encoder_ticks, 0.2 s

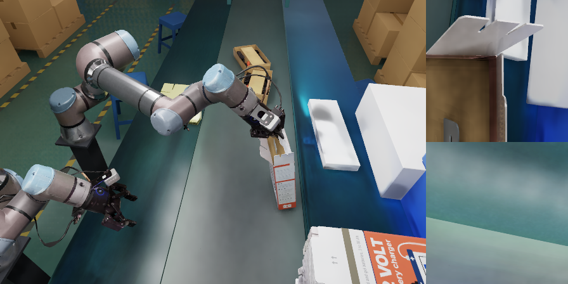R joints 82 -94 147 -185 -73 -17, 478 -155 161, 68 21 -71, -29 96 0, 88. L joints 61 -46 48 -128 -64 60, 915 81 333, 68 12 -73, 72 12 69, 3. Camera 789 -594 961, -10 70 -71, 99 14 0
2982,984,3716,-55,1221,1851,88,2743,1523,2595,590,1320,2734,3

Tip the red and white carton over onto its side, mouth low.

2982,984,3716,-55,1221,1851,87,2740,1514,2613,581,1323,2731,0
